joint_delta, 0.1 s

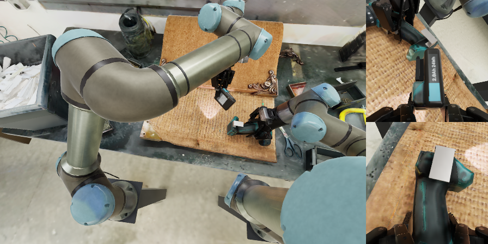R joints 61 -94 138 -116 -68 47, 348 -232 62, -7 47 -88, 98 19 2, 53. L joints 48 -50 63 -72 -114 -84, 474 -90 157, -62 0 -78, -59 65 47, 38. Camera 75 1 766, 38 9 -92, 10 -99 -5

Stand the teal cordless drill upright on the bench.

R499499499502502497460 L466526489457547738462
